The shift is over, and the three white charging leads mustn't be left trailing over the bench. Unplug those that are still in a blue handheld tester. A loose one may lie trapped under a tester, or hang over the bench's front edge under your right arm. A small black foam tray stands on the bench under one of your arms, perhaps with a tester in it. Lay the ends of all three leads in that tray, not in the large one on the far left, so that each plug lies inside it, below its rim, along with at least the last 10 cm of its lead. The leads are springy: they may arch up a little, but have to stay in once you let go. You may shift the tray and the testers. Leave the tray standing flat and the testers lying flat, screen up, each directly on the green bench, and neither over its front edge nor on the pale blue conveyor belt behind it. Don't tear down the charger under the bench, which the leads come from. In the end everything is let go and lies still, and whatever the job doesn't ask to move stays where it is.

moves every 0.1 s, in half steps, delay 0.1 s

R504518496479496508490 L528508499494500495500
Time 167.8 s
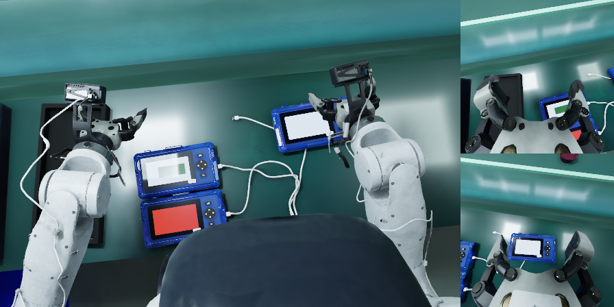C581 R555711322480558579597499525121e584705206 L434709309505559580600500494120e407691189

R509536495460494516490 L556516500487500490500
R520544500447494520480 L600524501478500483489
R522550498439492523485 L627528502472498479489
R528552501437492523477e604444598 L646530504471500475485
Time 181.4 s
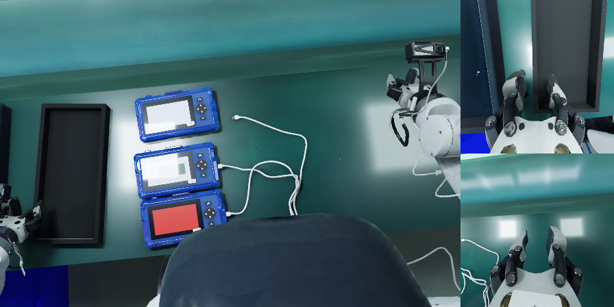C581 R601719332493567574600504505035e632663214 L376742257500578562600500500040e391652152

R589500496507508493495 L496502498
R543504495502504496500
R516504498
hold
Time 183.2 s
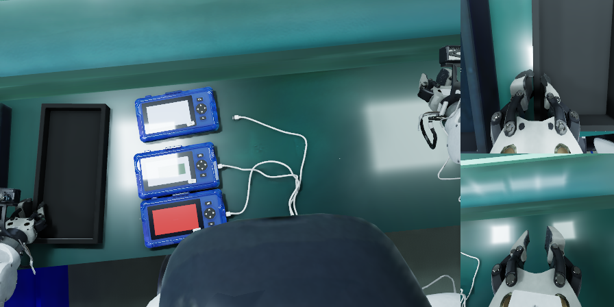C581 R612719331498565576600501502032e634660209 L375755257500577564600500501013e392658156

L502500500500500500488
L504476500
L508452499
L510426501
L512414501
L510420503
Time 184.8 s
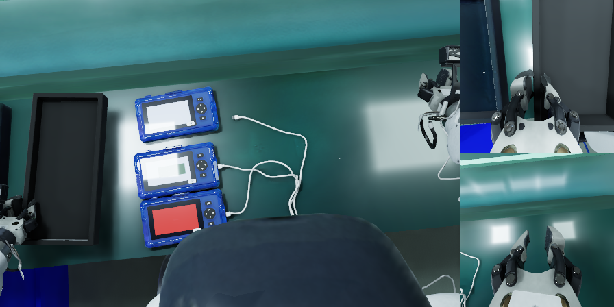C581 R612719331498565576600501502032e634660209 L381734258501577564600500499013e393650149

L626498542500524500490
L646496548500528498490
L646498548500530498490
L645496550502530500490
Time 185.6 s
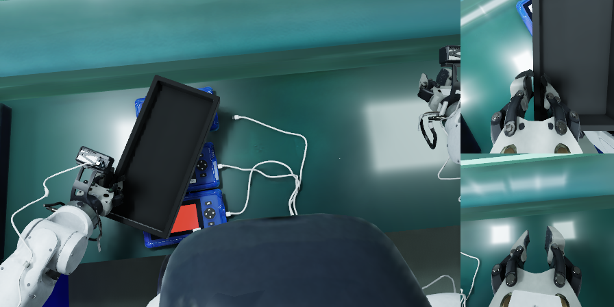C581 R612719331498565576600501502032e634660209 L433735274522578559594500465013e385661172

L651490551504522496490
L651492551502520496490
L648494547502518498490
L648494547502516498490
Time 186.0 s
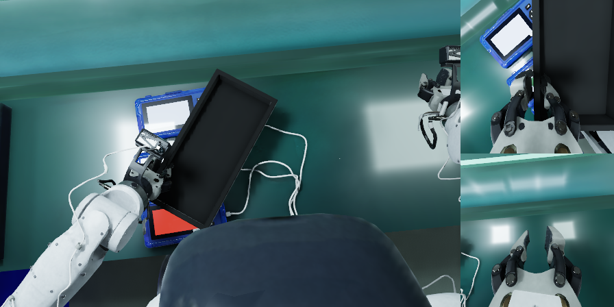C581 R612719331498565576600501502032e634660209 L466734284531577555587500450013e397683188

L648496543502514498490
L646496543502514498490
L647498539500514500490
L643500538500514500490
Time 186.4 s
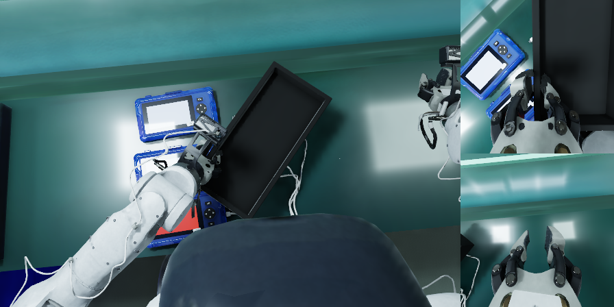C581 R612719331498565576600501502032e634660209 L491734290536577552582500443013e413694203

L645498538502514500490
L637502531502512500490
L634504523500510500490
L625510514
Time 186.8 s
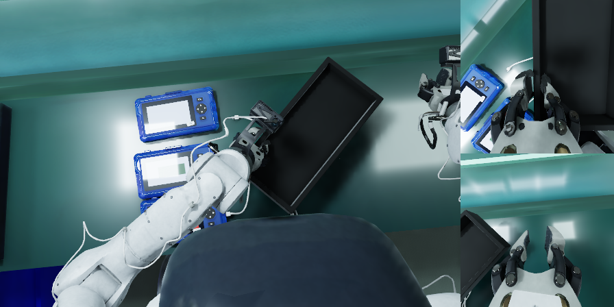C581 R612719331498565576600501502032e634660209 L522735297541577549577499436013e436697218

L622510510502504500490
L617514499
L610516492
L606520484500498502490
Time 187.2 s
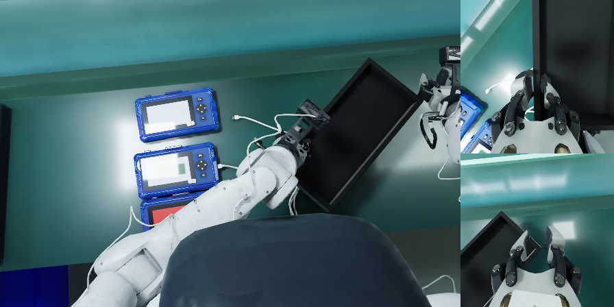C581 R612719331498565576600501502032e634660209 L543737298542576548576499435013e452696224

L605520482
L593530480
Re500500498 L547522491e535482514
Re500500498 L508514497e500488522
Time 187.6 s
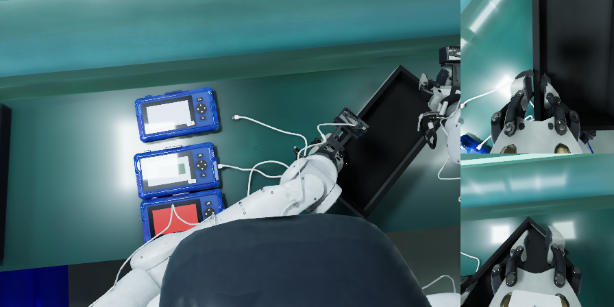C581 R612719331498565576600501502032e634660209 L562741294542577548576499435013e468692225

L524520501502498502490
Re500500498 L524520499e521486512
L515536492
Re500500498 L498526504e497496510
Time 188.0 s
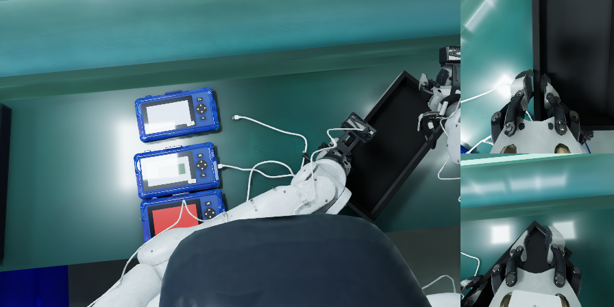C581 R612719331498565576600501502032e634660209 L567745293542577548577499436013e471689228

L496542496
L498542502
Re500500500 L496534498e501496506
L498528496
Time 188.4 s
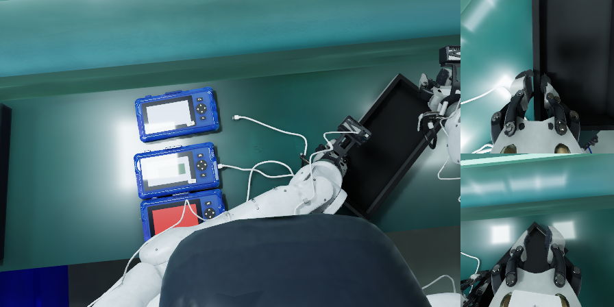C581 R612719331498565576600501502032e634660209 L567752292541577548577499436013e471689228

L497514506
L496512502
L498504500
hold
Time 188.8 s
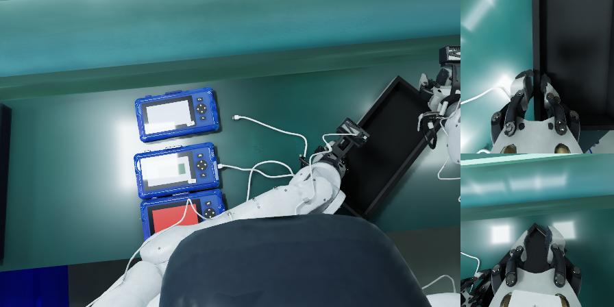C581 R612719331498565576600501502032e634660209 L567755293541577549577500436013e472688229

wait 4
L498502500500500500524
L498502500500500500524
L498502500500500500520
L500500500500500500505
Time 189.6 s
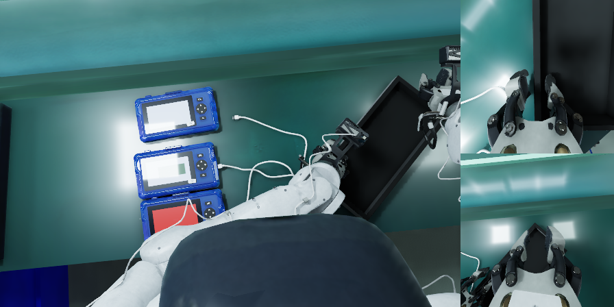C581 R612719331498565576600501502032e634660209 L566755293541577549577500436033e472688229

hold
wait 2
L498470496
L495442493
L465412486504500496500
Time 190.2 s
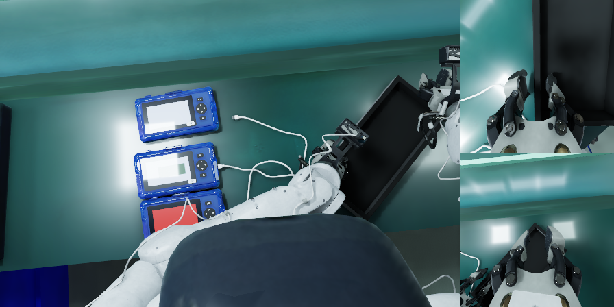C581 R612719331498565576600501502032e634660209 L565750291540578548577499436035e467690229

L434402479506500497500
R477502485500492500500 L397426470507500495500
R455506469500482498500 L379448466507502493500
R420514445496470498500 L359470462505500494500
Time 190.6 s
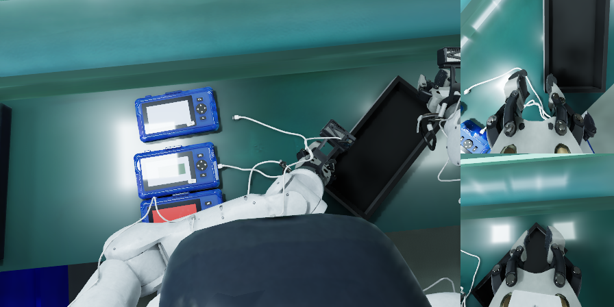C581 R609719330495564576600500506032e634659208 L550737287542575551577500436035e450693229

R397520428494462497500 L362468460507500495500
R384520419496456498500 L362476456507498495496
R383522414496456498500e494506463 L365484451509498493500
R383522414494456499500e497504473 L366498443509498493490
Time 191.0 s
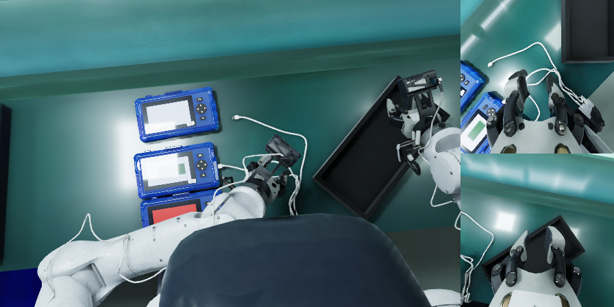C581 R589722316476566571594498533032e634659202 L522732279545571554577500436034e421693219

R381520416494456499500 L366510437507496495492
R380520418496456498500 L366514435507496495488
R379520416496454498500 L366514435507496493491
R379520414494452497500 L365516433507496495487
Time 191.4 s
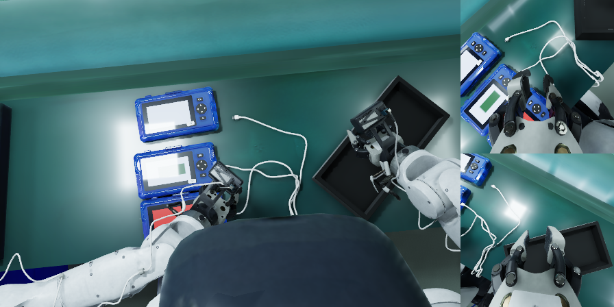C581 R566726300457569559580498560032e634658201 L495734268547565560579500438021e395681200

R381518414494452495500e505494545 L365518433506496497491
R381516416496454496500e492526535 L365518433504496496491
R378512420498454500500 L364520435504496496495
R378510424498454500495 L383530447504496498491e472408479
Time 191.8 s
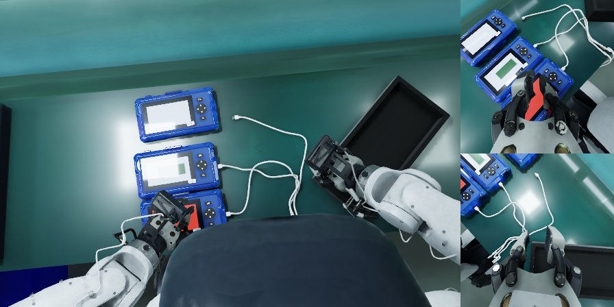C581 R543731282443572539555498583032e633660208 L469736255549558565580499441007e379657188

R377508426498456500495 L400544455504498500495
R376508424498456502500 L439550473
R376512422496454502500 L465556488
R385532427496452498500 L490530499
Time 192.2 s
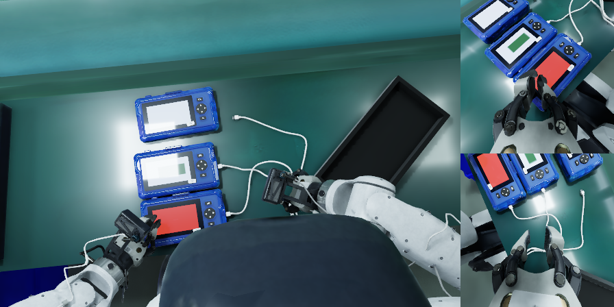C581 R520734266435574517525500597029e624678210 L453744248548556567581500441000e375646185

R392546436498452496500 L498510500
R421548451498462496500
R443540466500472498500
R474524485500486498500
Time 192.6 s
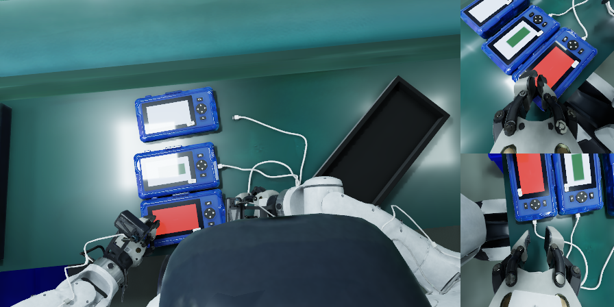C581 R501744253436577495493500600029e610692216 L452746248548557567581500442000e376648184

R491506495
hold
hold
hold
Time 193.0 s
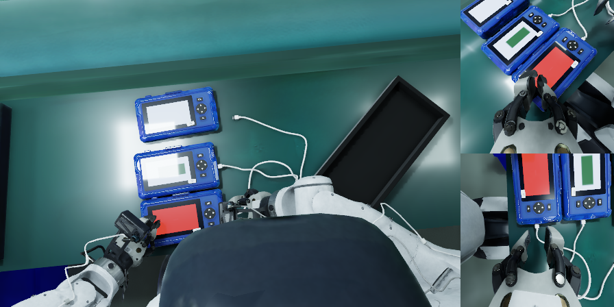C581 R499745253436577494491501600029e607694218 L452746248548556567581500442000e376649184

R498520498500496500500 L500510502
R496540498500490500500 L500520502
R494550497500490500500 L500520500
R492548499500494500500 L500516500
R490542497 L500510500
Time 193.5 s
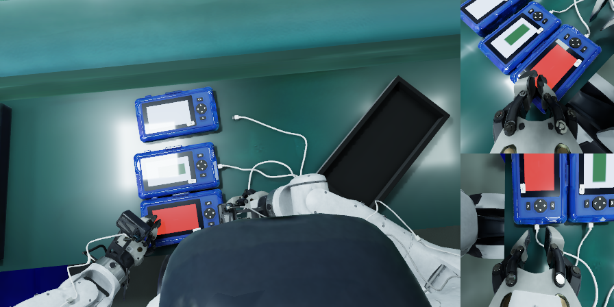C581 R499752253436577491486500599029e605695218 L452749248548556567581500442000e377651184

R490534497 L496510496
R492518497498498500471 L495510493
R496506498498498500471 L495510493
R498500500500500500483 L495510493
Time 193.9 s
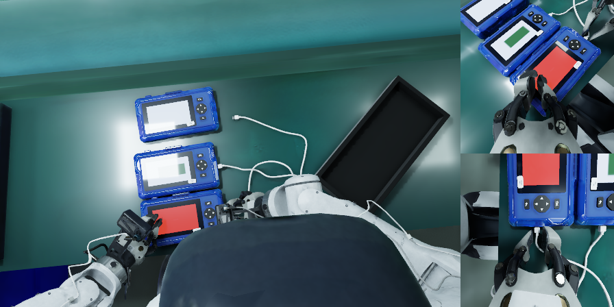C581 R497758252437577489484501599014e603696218 L453749249549555568581500441000e377652184

R498500500500500500491 L495510493
R498500500500500500491 L495510493
R498500500500500502491 L495510493
R502500500 L495510493
R506500503 L495510493
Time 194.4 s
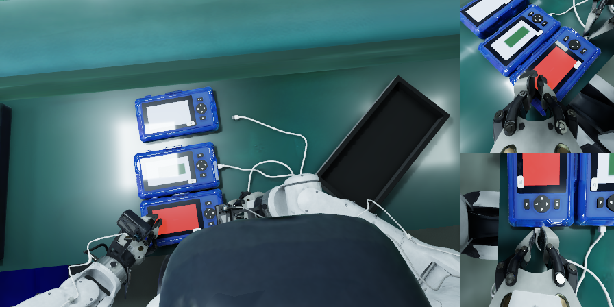C581 R497758252437577489484501599010e603696219 L453749249549555568581500441000e377652184

R512500503 L495510493
R518500504e519486512 L495510493
R525498507e525480513 L495510493
R529496507 L495510493
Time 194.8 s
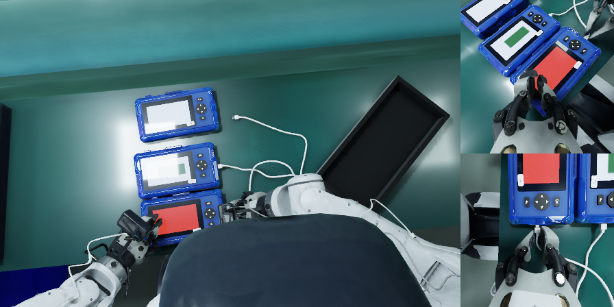C581 R499758253436576489484501599010e605695219 L453749249549555568581500441000e377652184

R520496504 L495510493
R522488504 L495496493
R530480503 L495482493
R524486505 L496482496
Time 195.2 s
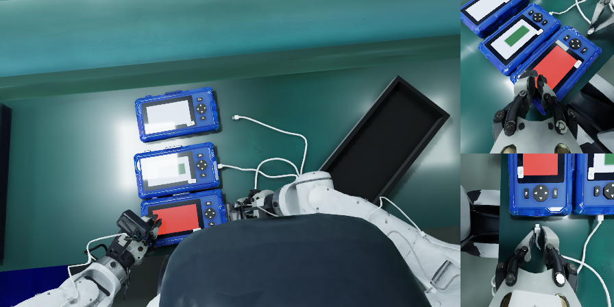C581 R504755254436576489484501599010e609692220 L452748248548556567581500442000e377651184

R512496501 L500492498
hold
hold
hold
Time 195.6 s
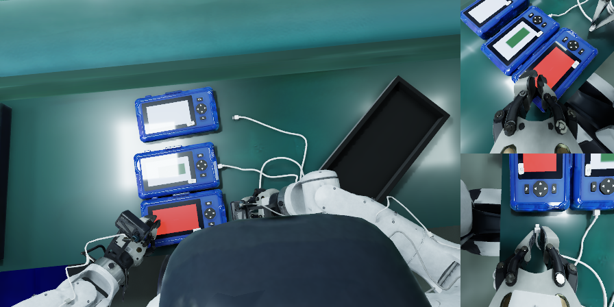C581 R506755254436576489484501599010e611690220 L452747248548556567581500441000e376649184

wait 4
R506482519500508500491
R512462538500518500491
R522434571502530502491
R528414590504536504491
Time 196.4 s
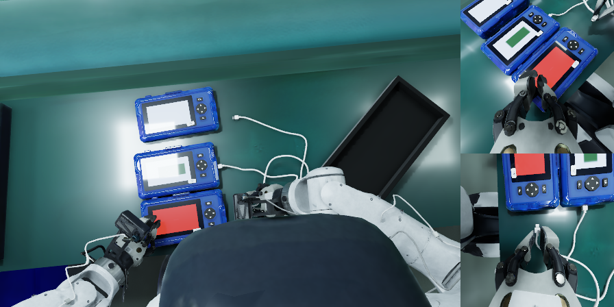C581 R507749259435576494493502600010e613689220 L452747248548556567581500442000e376649184

R533404602504540504491
R533400604504540504491
R535400604504542502491
R539400605504544502491
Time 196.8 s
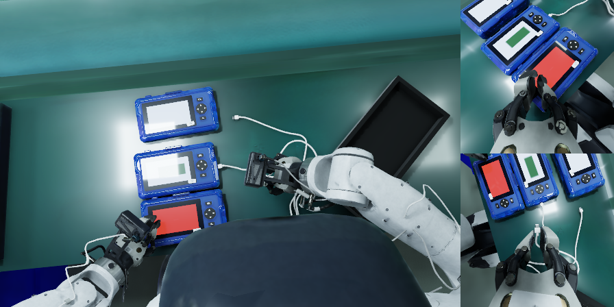C581 R513731278434574514522502598010e617684222 L452747248548556567581500442000e376649184

R559414599504552504491
R580426595504560504491
R607460572502564500491
R621482556502566500491e528478447
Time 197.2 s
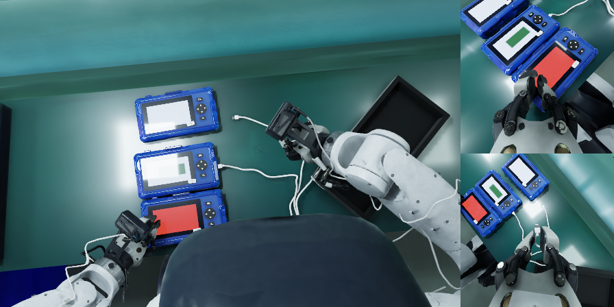C581 R527715298443572540558501581010e620680221 L452747248548556567581500442000e376649184

R632506539500568498491e525480436
R635514531498568500491
R638520525498568498491
R638520527498568498491
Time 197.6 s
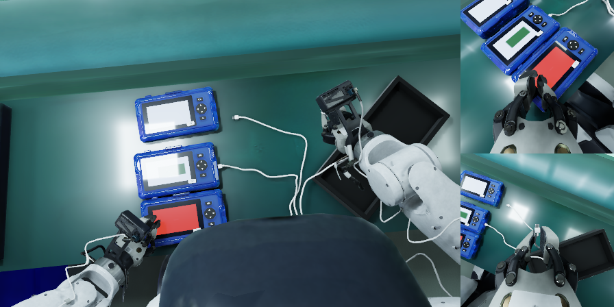C581 R557715308473572564593501538010e625676210 L452747248548556567581500442000e376649184

R636518527500568500491
R638518529500570500491
R636522527498568500491
R634524529498566502491e461550506
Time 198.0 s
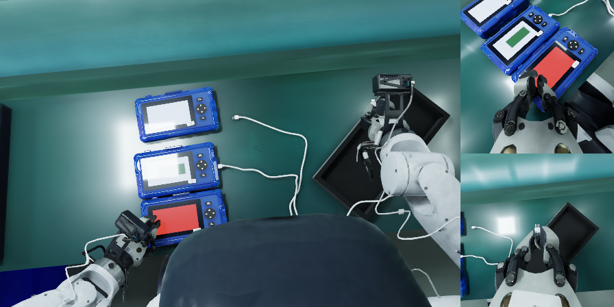C581 R581718313503572569600501495010e623678206 L452747248548556567581500442000e376649184

R617546531494556503491e449562510
R597570529491548507491
R566592521485530506491
R540606517483514508491
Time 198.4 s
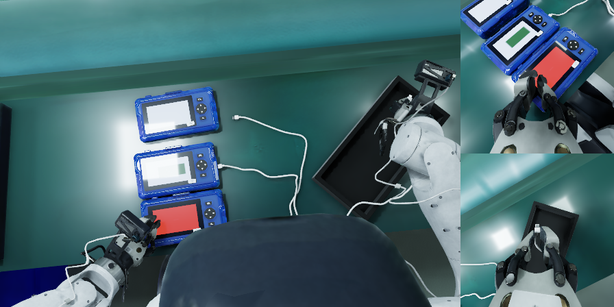C581 R605731319527576559591501458010e615688209 L452747248548556567581500442000e376649184

R523610513481504510491e443546520
R519608510483502508491e443544522
R508584505489504507491
R504562502496502504491
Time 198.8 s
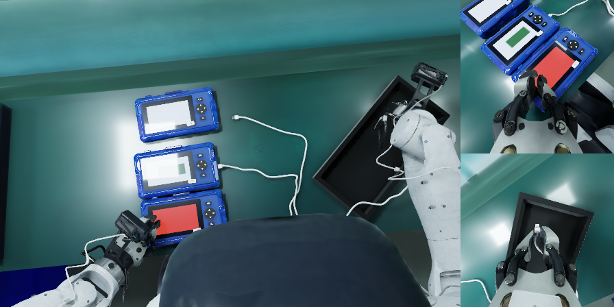C581 R608749321524583550590500457010e608694212 L452747248548556567581500442000e376649184

R498532502
R498514498
hold
hold
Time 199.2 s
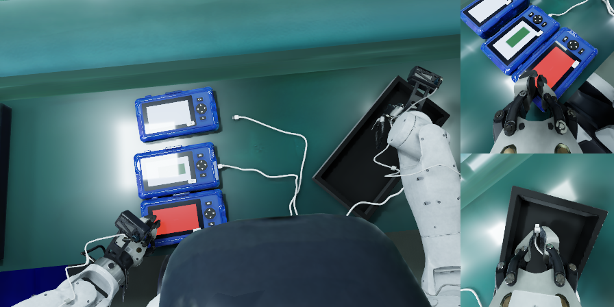C581 R609754321523584549590501456010e605695213 L452747248548556567581500442000e376649184

hold
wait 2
R498500500500500500521
R498500500500500500521
R500500500500500500517
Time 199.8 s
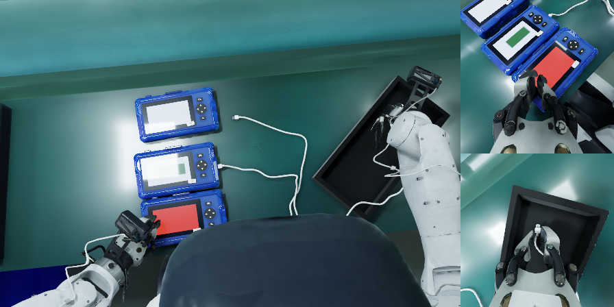C581 R608755321523584549590501456019e605695213 L452747248548556567581500442000e376649184

hold
hold
hold
hold
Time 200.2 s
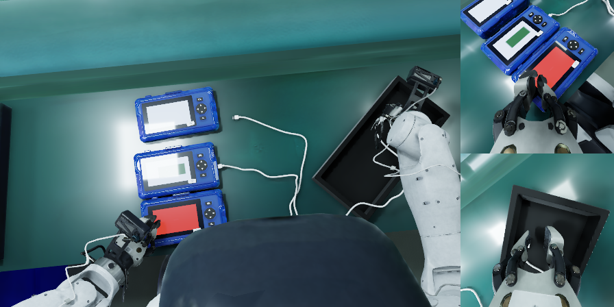C581 R608755321523584549590501456028e605695213 L452747248548556567581500442000e376649184

R500472500502498498500
R500446500506496497500
R502402502513490493500
R498378498515486494500
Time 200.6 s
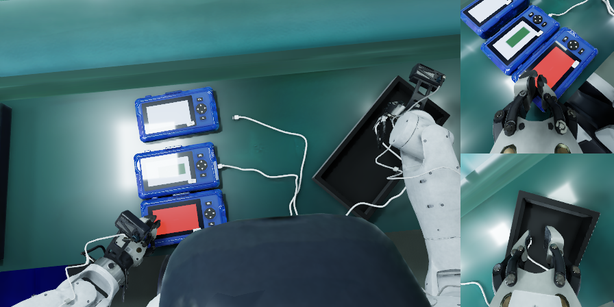C581 R607745321522582553591501460028e608693210 L452747248548556567581500442000e376649184

R460388494515466494500
R423414483513446495500e525480458
R396460474506436499500e515486459
R390488472504436500500
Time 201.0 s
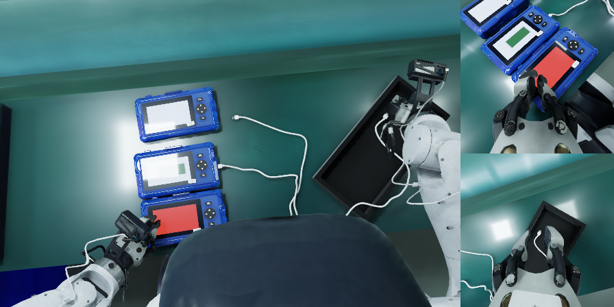C581 R597728319507576564599501487028e614689205 L452747248548556567581500442000e376649184

R387504469502434500500
R387504469502432498500
R385506469500432498500
R381506467500434500500
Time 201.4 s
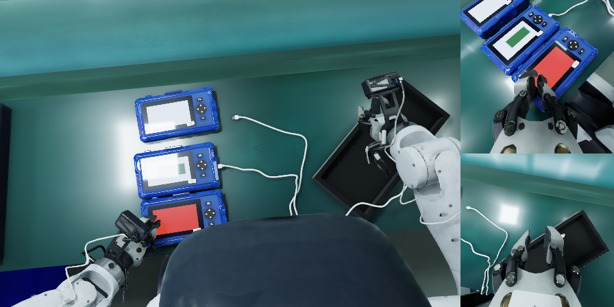C581 R573727314476575562594501535028e617686203 L452747248548556567581500442000e376649184

R375506462502436500500
R374510458502436500500
R370514453500440500500
R375516452500444498500e469528545
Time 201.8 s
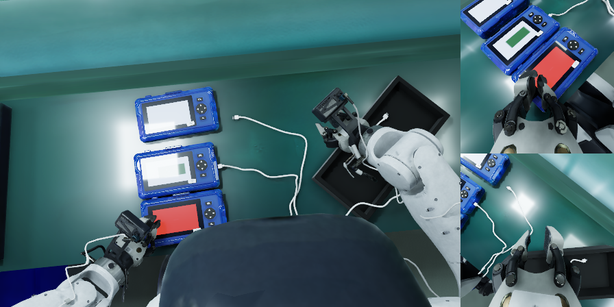C581 R545730304448574542564501577028e617686210 L452747248548556567581500442000e376649185

R371516447500446500500e457536543 L495494528
R369516447500448502500 L490488555
R371518447500448500500 L484478593
R371520447500448500500 L480476610
